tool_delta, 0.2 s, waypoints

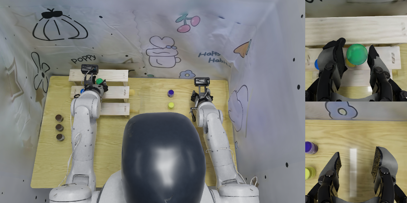R 240 1178 499, 0 64 76, 100 -1 1, 55. L -244 1068 505, 2 65 76, 100 0 -3, 35. Camera 1288, 0 93 36, 100 0 0

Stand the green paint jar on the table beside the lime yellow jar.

R500500500500500500500 L471554499496500503487
